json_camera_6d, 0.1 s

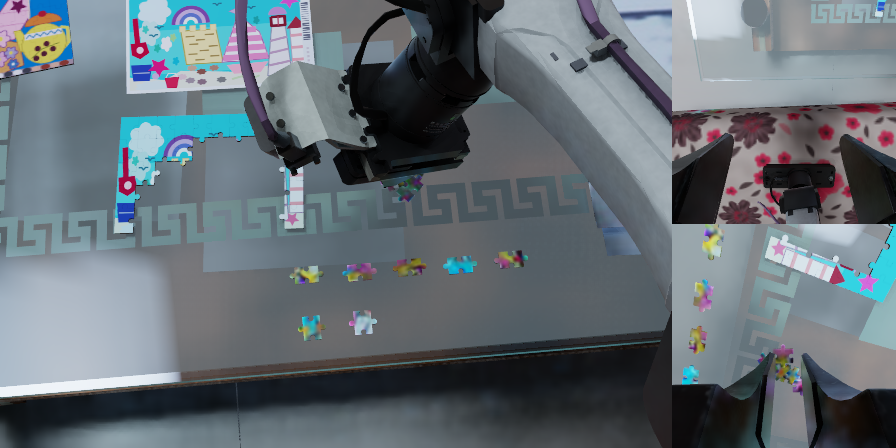R 38 -47 724, -45 43 78, -36 -89 28, 21. L -362 44 431, 0 -19 98, 100 -7 -2, 87. Camera 704, -3 -32 -95
{"right": {"position": [0.038, -0.047, 0.724], "rotation": [-0.817, 0.152, -0.556, -0.356, -0.892, 0.280], "gripper": 0.021}, "left": {"position": [-0.362, 0.044, 0.431], "rotation": [-0.072, -0.979, -0.190, 0.997, -0.070, -0.018], "gripper": 0.087}}

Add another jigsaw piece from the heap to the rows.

{"right": {"position": [0.040, -0.045, 0.727], "rotation": [-0.822, 0.141, -0.551, -0.349, -0.890, 0.293], "gripper": 0.022}, "left": {"position": [-0.362, 0.044, 0.431], "rotation": [-0.072, -0.979, -0.190, 0.997, -0.069, -0.018], "gripper": 0.087}}
